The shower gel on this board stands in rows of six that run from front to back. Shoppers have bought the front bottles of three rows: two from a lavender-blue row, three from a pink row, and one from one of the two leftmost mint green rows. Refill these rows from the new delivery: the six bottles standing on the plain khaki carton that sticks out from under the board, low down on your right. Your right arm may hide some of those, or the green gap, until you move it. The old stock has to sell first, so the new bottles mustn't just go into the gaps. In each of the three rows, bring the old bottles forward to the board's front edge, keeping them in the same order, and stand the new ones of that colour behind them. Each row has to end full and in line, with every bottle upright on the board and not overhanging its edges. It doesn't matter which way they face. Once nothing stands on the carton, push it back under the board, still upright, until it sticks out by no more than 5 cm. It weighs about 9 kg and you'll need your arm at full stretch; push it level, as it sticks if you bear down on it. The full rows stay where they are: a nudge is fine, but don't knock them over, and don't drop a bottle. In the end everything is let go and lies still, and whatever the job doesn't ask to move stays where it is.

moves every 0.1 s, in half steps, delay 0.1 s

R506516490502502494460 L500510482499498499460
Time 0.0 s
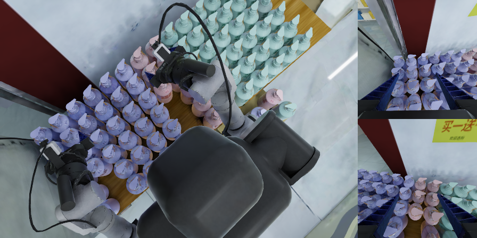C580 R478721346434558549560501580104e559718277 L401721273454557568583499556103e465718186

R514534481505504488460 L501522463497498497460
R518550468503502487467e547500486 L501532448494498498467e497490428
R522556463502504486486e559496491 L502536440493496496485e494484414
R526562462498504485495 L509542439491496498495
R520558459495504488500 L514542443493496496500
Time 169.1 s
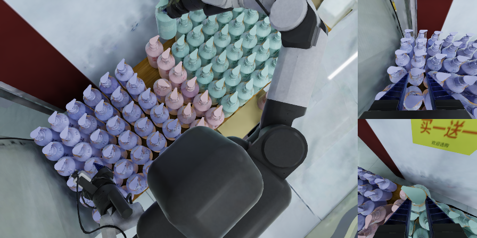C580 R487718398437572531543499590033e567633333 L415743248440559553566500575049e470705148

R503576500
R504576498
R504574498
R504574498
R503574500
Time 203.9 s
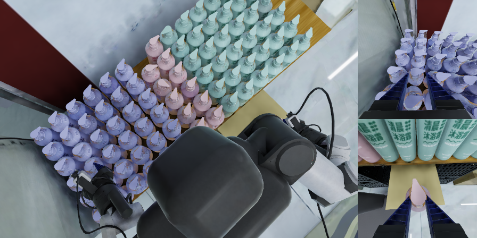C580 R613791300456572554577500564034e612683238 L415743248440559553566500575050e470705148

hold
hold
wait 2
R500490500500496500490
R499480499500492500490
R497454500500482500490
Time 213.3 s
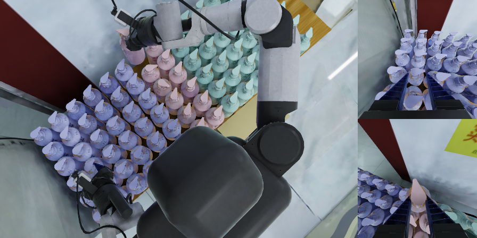C580 R453721370437571532544499590034e553639334 L415743248440559553566500575050e470705148

R505582497
R505582497
R505582497
R504578496
R504576496e501572496
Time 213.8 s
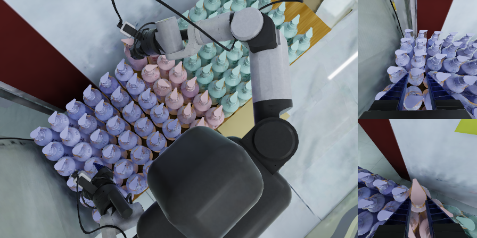C580 R453740370437571532544498590034e549650335 L415743248440559553566500575050e470705148

R507570495e505574494
R507550495
R505540494
R501536493
R505538491e505540491
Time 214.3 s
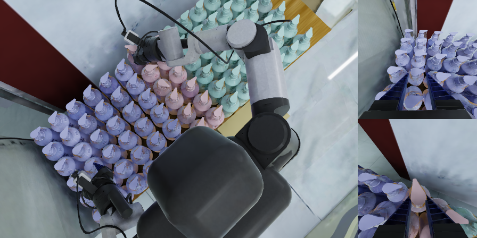C580 R453753370437571532544498590034e549663333 L415743248440559553566500575050e470705148

R505532494e509538492
R505524494
R502516494
R502516491
R502516491
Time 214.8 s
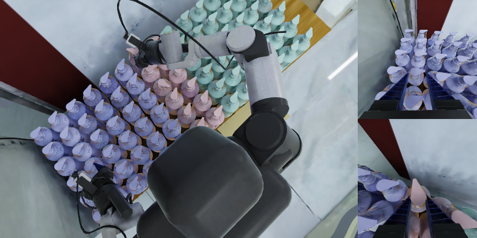C580 R454758370437571532544498590034e549668332 L415743248440559553566500575050e470705148

R502518491
R501516493
R501518493
R501516493
R501510493
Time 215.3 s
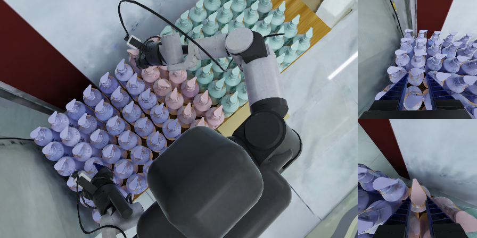C580 R454761369438571532544498590034e549670331 L415743248440559553566500575050e470705148

R501508493
R501508493
R502508491
R502506491
R501504493
hold
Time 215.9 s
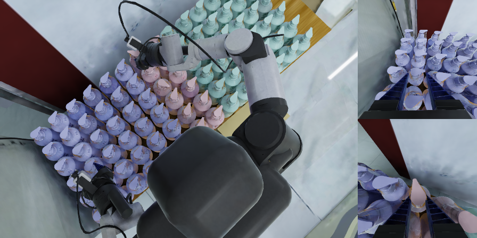C580 R454762369438571532544499590034e549671331 L415743248440559553566500575050e470705148

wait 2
R501502499500500500517
R500502500500500500517
R500502500500500500515
R504506498
R504506498
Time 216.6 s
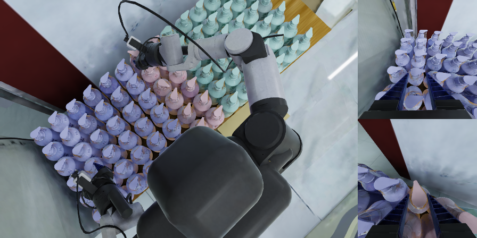C580 R454761369437571532544499590050e549671331 L415743248440559553566500575050e470705148

R504506498
R504504498
R518486492
R532466485
R521474492
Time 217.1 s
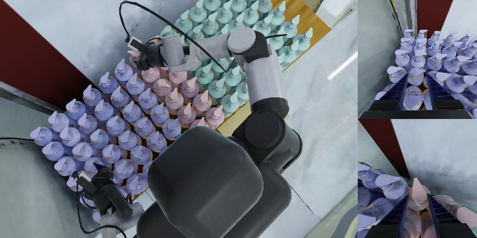C580 R456760368438571532544498590050e551670332 L415743248440559553566500575050e470705148

R502492494
hold
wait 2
R529462483
R559426467497502500500
R564408461493502499500
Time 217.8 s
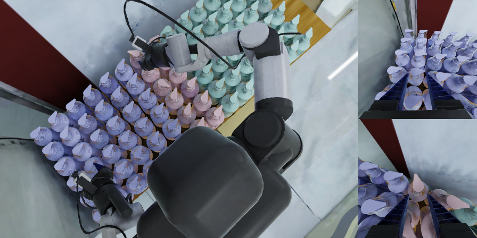C580 R462753365438572532545499589050e559664333 L415743248440559553566500575050e470705148

R558406455491502498500
R553398459491504498500
R553400459490504499500
R554400460489506501500
R557404460486508498500
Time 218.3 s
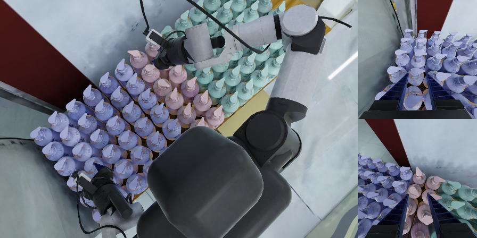C580 R477731355441576528548505587050e576646333 L415743248440559553566500575050e470705148

R560404460487510497500
R561404461489512498500
R564412461486514498500
R566420465486516498500
R561438471489516498500
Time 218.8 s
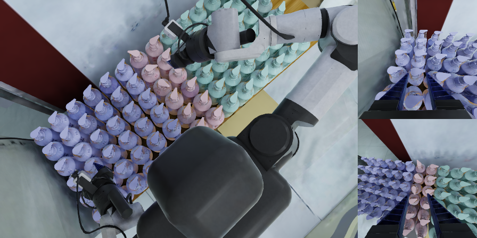C580 R496706343447582522560517578050e594628321 L415743248440559553566500575050e470705148

R554452476489514498500
R557464478489516498500
R558468482489520498500
R562480478489522498500e546512458
R564486482489524498500e547520456
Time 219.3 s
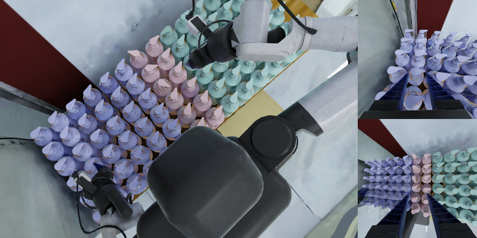C580 R512696337453586521572524565050e605622308 L415743248440559553566500575050e470705148

R565498478486526498500
R567506482486528498500
R567518482486528498500
R566526483486528498500
R563532484486530498500
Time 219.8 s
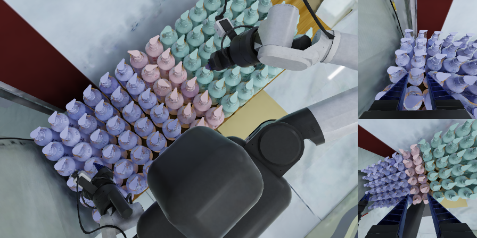C580 R530698332460589520586529541050e615624295 L415743248440559553566500575050e470705148

R560536487487530499500
R557542487487528499500
R556544485486528501500
R556546485486528501500
R556548485486528501500e501478463
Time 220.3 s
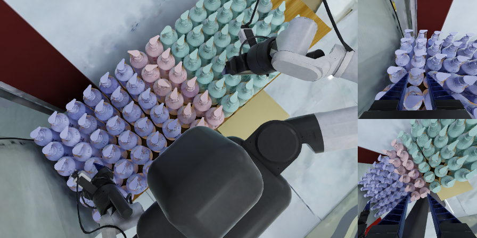C580 R543707329465592519593532517050e620624284 L415743248440559553566500575050e470705148

R553548483485528502500e497474468
R554550484486528504500
R553550486486528504500
R551552484486528504500
R549552484489528503500e495486490
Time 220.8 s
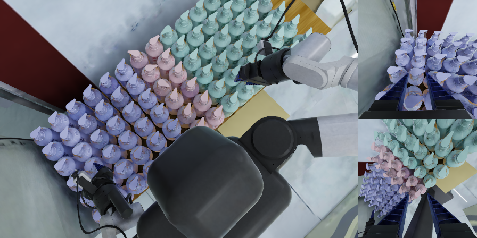C580 R558721325467593516593535487050e620621276 L415743248440559553566500575050e470705148

R548552482488528505500e494486495
R550552477488528505460
R550554480490530505460
R547554480492530506464
R544554480491530508483
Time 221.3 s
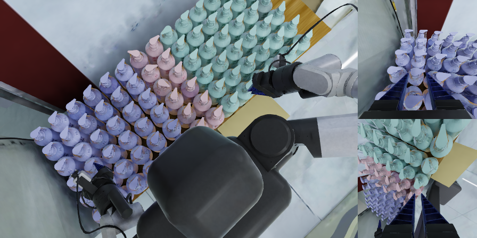C580 R570734319466593515584537461010e621621274 L415743248440559553566500575050e470705148

R543554479493530507500e508518497
R541554481495530506500e508522494
R543556476493530505500
R540556479496532504500
R538556478497534503500
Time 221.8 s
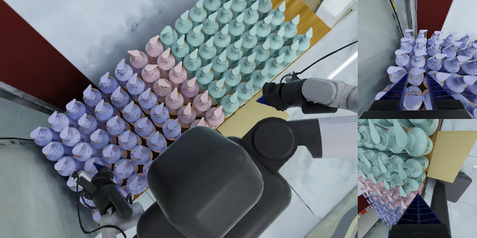C580 R580748314465592519568539438000e623628271 L415743248440559553566500575050e470705148

R538556478499534504500
R537558477499534501500
R537558477499534501500e508538485
R535558475500534500500
R538560475500538497500
